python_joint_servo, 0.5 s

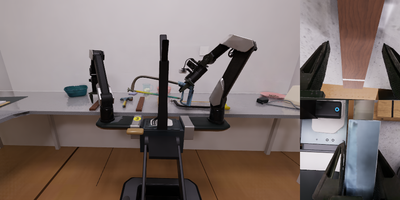R joints 45 68 -30 16 25 -39, 91 -131 174, -2 68 -74, 100 2 -1, 25. L joints 33 120 -67 36 1 27, 263 506 29, -8 -1 -100, 9 -100 0, 66. Camera -787 40 389, 95 3 -31, 4 -100 0
right.servo_j([0.781, 1.195, -0.524, 0.275, 0.445, -0.672])
right.gripper.move(0.025)
left.servo_j([0.575, 2.093, -1.176, 0.633, 0.012, 0.472])
left.gripper.move(0.066)

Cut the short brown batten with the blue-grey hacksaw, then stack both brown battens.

right.gripper.move(0.000)
left.servo_j([0.573, 2.116, -1.140, 0.576, 0.014, 0.472])
left.gripper.move(0.061)
